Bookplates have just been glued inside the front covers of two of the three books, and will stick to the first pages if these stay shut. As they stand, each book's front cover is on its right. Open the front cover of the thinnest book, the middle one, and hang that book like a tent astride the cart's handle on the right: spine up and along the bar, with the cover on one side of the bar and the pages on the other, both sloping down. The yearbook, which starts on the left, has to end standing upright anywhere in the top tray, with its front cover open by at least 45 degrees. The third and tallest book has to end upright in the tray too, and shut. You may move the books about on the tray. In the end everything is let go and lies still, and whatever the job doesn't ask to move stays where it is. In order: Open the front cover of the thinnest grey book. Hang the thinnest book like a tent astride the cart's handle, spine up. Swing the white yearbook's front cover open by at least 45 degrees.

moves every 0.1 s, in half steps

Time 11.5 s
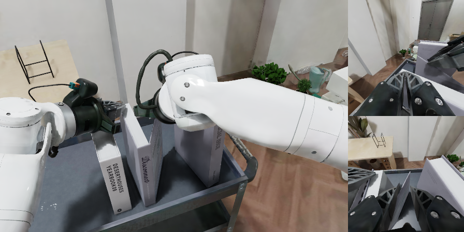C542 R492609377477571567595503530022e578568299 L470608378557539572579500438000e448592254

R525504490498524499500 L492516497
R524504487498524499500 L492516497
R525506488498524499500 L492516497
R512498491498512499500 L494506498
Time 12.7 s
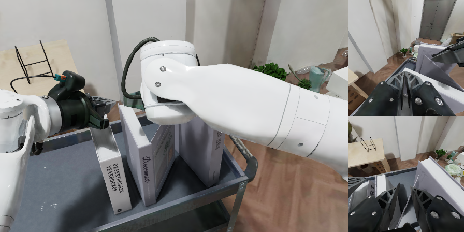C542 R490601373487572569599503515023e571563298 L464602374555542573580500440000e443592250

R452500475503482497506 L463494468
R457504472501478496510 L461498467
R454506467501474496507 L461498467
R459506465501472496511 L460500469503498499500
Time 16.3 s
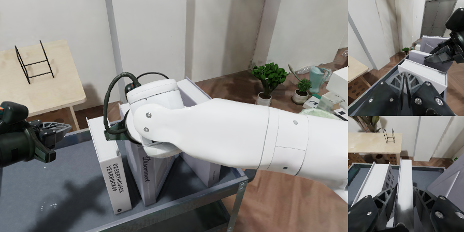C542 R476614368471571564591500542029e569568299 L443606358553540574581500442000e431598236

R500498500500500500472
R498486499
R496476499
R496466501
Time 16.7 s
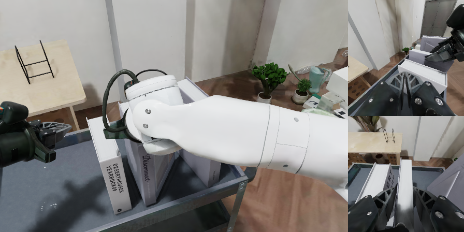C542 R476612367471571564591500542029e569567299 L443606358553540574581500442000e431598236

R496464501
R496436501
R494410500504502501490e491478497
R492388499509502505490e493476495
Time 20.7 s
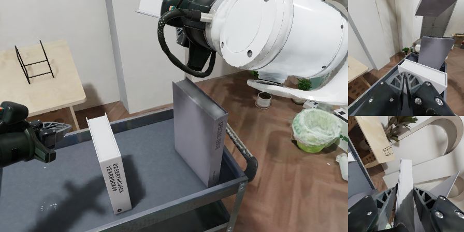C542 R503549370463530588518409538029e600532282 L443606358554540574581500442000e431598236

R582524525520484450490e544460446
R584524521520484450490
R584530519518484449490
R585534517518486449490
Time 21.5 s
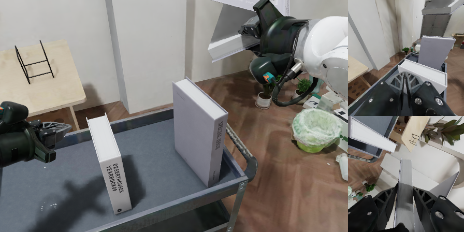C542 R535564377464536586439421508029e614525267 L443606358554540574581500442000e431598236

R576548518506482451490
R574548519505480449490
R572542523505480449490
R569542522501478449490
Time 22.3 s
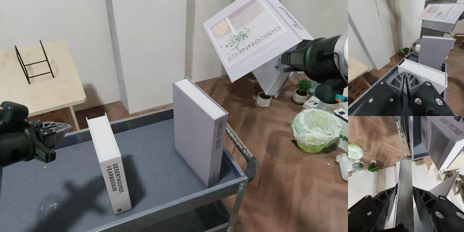C542 R561585383472562574404486476029e612524267 L443606358554540574581500442000e431598236

R548560519499482449490
R545568518500482447490
R528580512503486448490
R518588508506492451490
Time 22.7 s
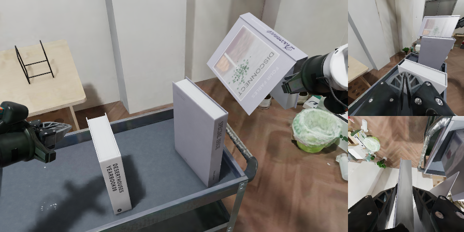C542 R570599386489568573409523465029e605524272 L443606358554540574581500442000e431598236

R504592499508494460490
R500588500509498467490
R498578499509500475490
R499570497507500479490
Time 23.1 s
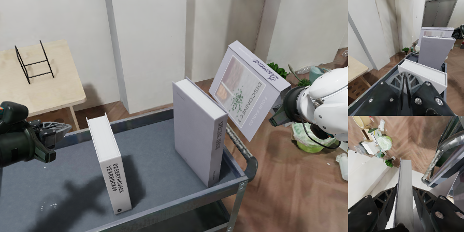C542 R570615386503564577417544466029e596526279 L443606358554540574581500442000e431598236

R500556500506500483490
R498548499505500487490e483524526
R497532501505500491490e492520518
R498524499
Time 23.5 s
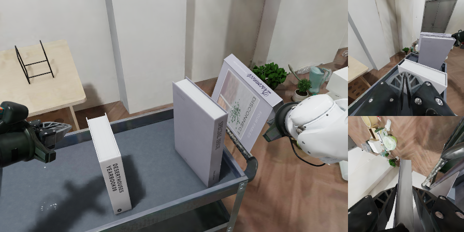C542 R570624386508561579421552468029e592530283 L443606358554540574581500442000e431598236

R501510503
hold
R501498504
R501498504
R501496504
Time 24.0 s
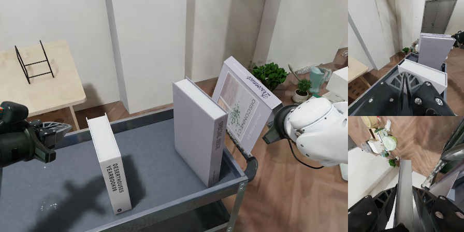C542 R570625386508561579421552468029e592531284 L443606358554540574581500442000e431598236

R501496503
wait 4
R498530499
R496558499
R494576494
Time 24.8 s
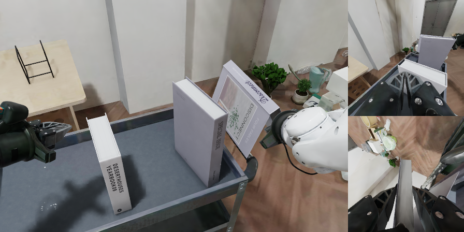C542 R570631386508560580420552469029e591534287 L443606358554540574581500442000e431598236

R494568494
R491564495497500501490
R491562495497500503490
R495556496495500507490
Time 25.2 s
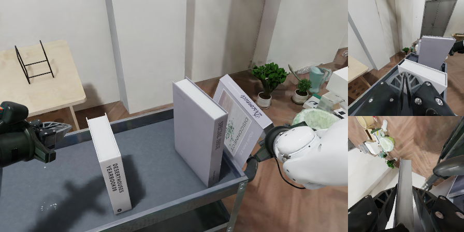C542 R568643386507561579420550468029e589542291 L443606358554540574581500442000e431598236

R498552495495500509490
R499548496496500511490
R499546496496500511490
R503528497495500507490
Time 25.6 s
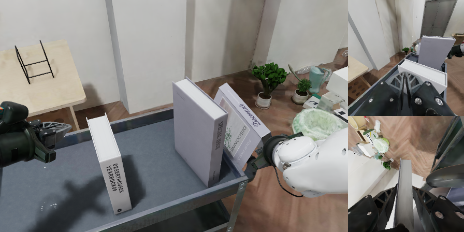C542 R567651385502563577416544467029e590547293 L443606358554540574581500442000e431598236

R503524499494500504490
R502524501494500506490
R503524497496500505490
R507520498496502499490
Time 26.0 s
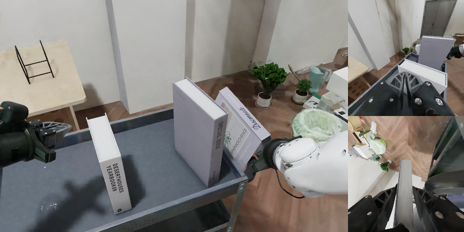C542 R568655385500565576415540466029e591549294 L443606358554540574581500442000e431598236

R505518498495500496490
R504518499496500494490
R507514498496500488490
R509510499498500482490
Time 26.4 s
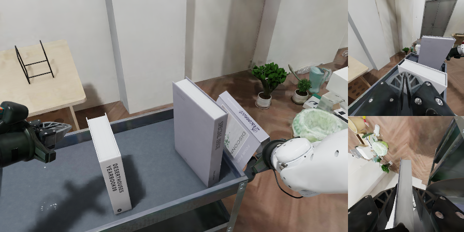C542 R569657386504567574417543465029e589551295 L443606358554540574581500442000e431598236

R510504501498498480490
R510504501500498481490e486506504
R508504501500498489490e495506502
R503508497
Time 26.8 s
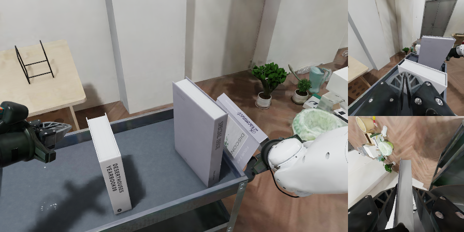C542 R570657386510566575423552464029e586551296 L443606358554540574581500442000e431598236

R503504497
R503504497
R503504497
R501504496
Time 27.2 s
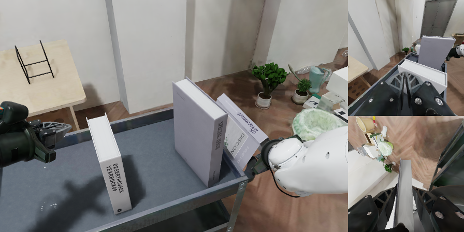C542 R570657386510566574423552464029e586551296 L443606358554540574581500442000e431598236

R501504496
hold
hold
hold
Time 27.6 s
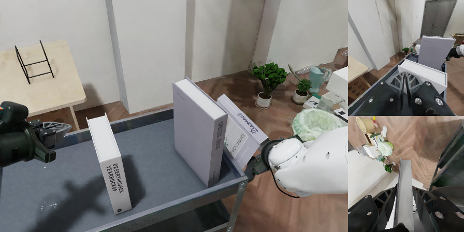C542 R570657386510566574423552464029e586551296 L443606358554540574581500442000e431598236

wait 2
R502500501
R504498501
R504498501500500500514
R506496502500502500509
R509496493500502500507
R510492484
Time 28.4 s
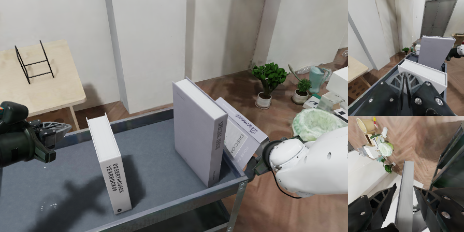C542 R571657385511567574423552464038e586550295 L443606358554540574581500442000e431598236

R515490469
R519488458
R525484441
R528480431
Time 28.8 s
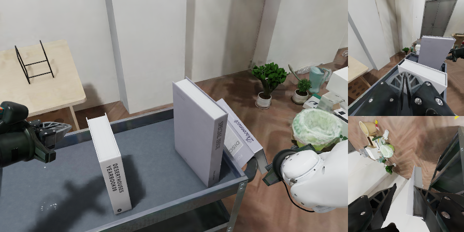C542 R576655375511566574423553464038e592544292 L443606358554540574581500442000e431598236

R520456443500502511500
R509432461500506519500
R492414487500516542500
R481412500499524563500
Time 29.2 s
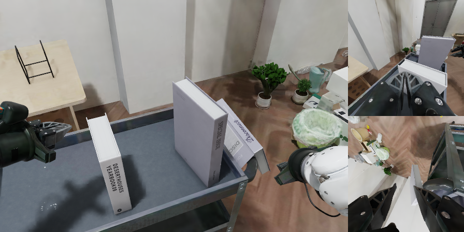C542 R576643367502569572411535470038e604535283 L443606358554540574581500442000e431598236

R480414508501528570500
R481422506501528570500
R479428505499528570500e598536445
R476428507499528570500e590548449
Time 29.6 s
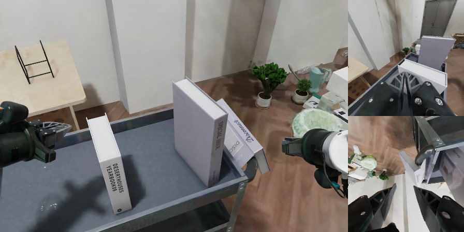C542 R573628368484567573401487490038e623538271 L443606358554540574581500442000e431598236

R473430505498530571495
R471428505496530571495
R465426503495530568500
R461422501493532568500
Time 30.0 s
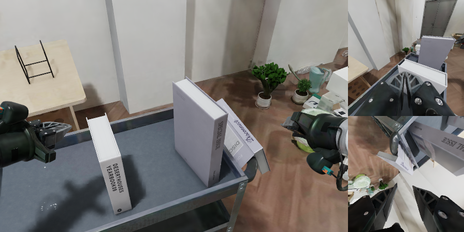C542 R566615368470558575420442513033e635548264 L443606358554540574581500442000e431598236

R456426497490532566500
R453428494488530566500
R448436490484530564500
R446442490482530564500
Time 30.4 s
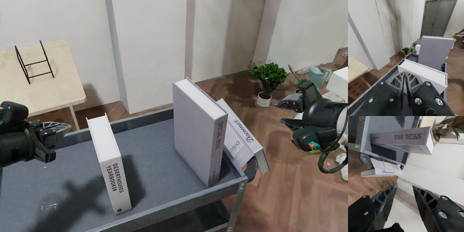C542 R558602367463551577456417533033e638555262 L443606358554540574581500442000e431598236

R443446488481530559495
R440452485480532559495
R431460484478532556500e478500533
R425468484475532555500e471498541
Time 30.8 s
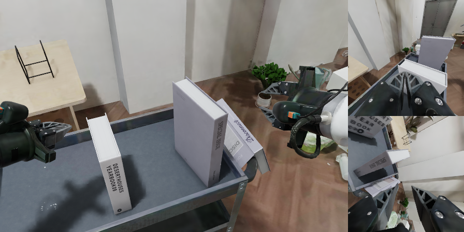C542 R544590364460545580513416553029e634555268 L443606358554540574581500442000e431598236

R410486483470532551500
R400496484466532548500
R387504495465530541495
R380508505461530537495
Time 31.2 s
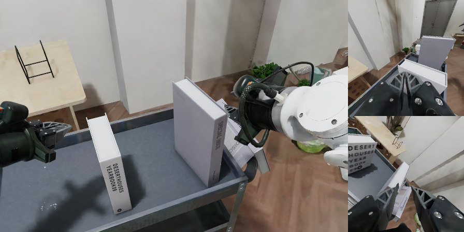C542 R524589362463552577553444563026e621551280 L443606358554540574581500442000e431598236

R376512510465524534500
R377510512469520534500
R382512511470518530500
R382510511472516526500
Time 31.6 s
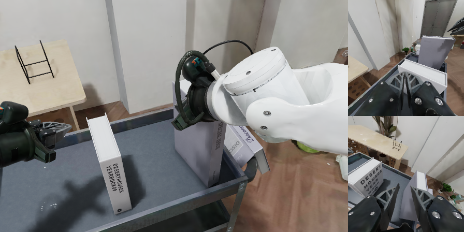C542 R501591365461561569574476563024e600549291 L443606358554540574581500442000e431598236

R383512508476512521500
R384514504479506518500e401526529
R394528499481502512500e410534521
R406542495481502510500
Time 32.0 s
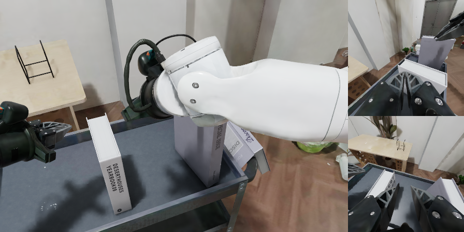C542 R480596366457566562579494561024e582553296 L443606358554540574581500442000e431598236

R422544492485502505500
R432540493488500504500
R445536493492498504500
R455532495493500502500
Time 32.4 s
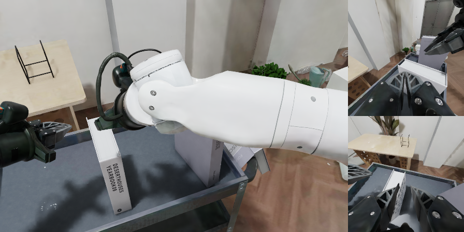C542 R467604365455569556579502561024e570557297 L443606358554540574581500442000e431598236

R470522496
R478514497
R490506499
Re499510502
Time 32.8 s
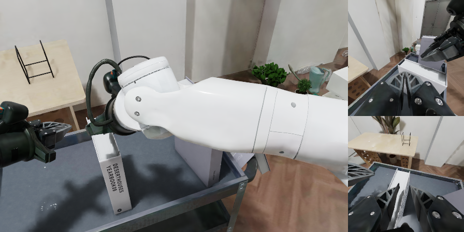C542 R464606364455570556579502561024e566559297 L443606358554540574581500442000e431598236

hold
hold
R503498503
R503498503
R503498503
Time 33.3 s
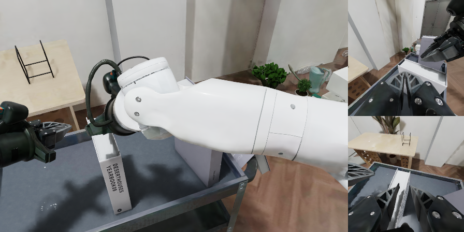C542 R463606364455570555579503561024e566560297 L443606358554540574581500442000e431598236

hold
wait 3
R501504504499498502500 L515506518
R501508509 L527514537500498500500
R502512511498498499500 L539518546
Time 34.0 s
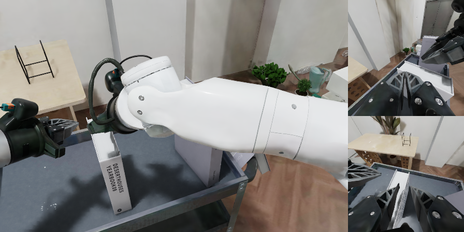C542 R464607366454570555579503562024e566560297 L447607363553540575582500442000e433598239

R500512511 L535516544498496499500
R498508506 L520508526
R497508501500498500500 L518508521
R497508501 L517510525
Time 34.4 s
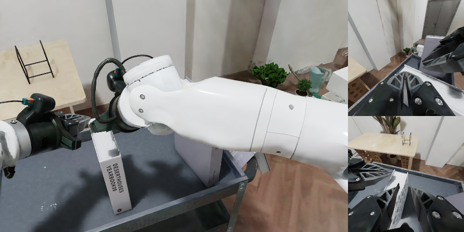C542 R464608367454570554578503562024e566561297 L451609369552540575583499444000e437597244

R499510504500498500500 L523510525
R499508504 L511508517
R499508504500498500500 L504510508
R498510506500496500500 L499514502
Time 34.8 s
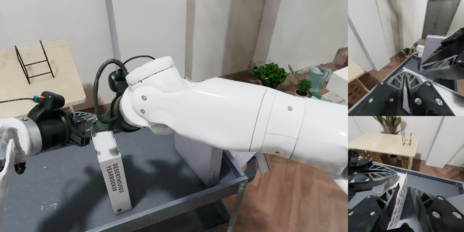C542 R464609369453569554577503563024e566562297 L453611371552540575583499443000e440596247

R499514504 L500516500
R498514499 L500518500
R497512497 L500518500
R495510496 L500520500
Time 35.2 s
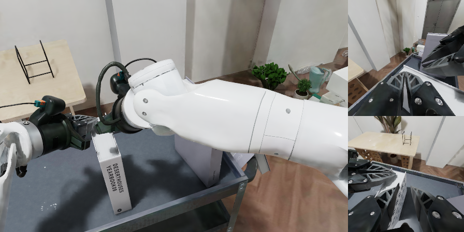C542 R464611369453570554577503564024e566563298 L453613371552540576582500443000e440597246

R495512496 L500514500
R495512496 L500514500
R497508497 L498514499
R497504497 L499514497
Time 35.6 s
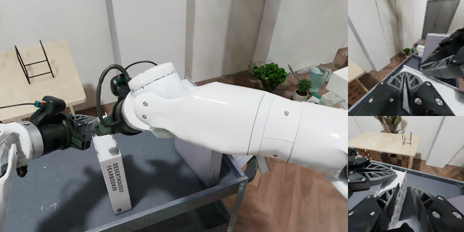C542 R464612369452569554577503564024e565563298 L453613372552539576582500443000e440597246

R497504497 L499514497
R497504497 L499514497
R497504497 L499512497
R497504497 L499512497
R497504497 L499512497
R499504497 L501512498
R499504497 L501512498
R499504497 L501512498
R499504497 L501512498
R501504498 L501512498
L501512498
L501512498
L501512498
L501512498
L501512498
R501504498 L499514497
R503506499 L497516497
R506506500 L495516496
R510506501 L495516496
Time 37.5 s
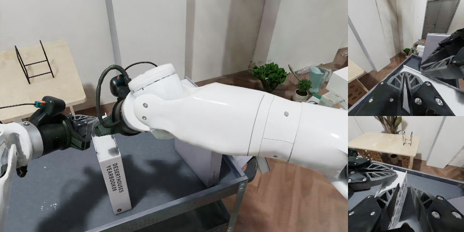C542 R464612369452569554577503564024e566563298 L453613372552539576582500443000e440597246

R516506503 L495516496
R520506505 L493516495
R523506506 L493516495
R525506507 L493516495
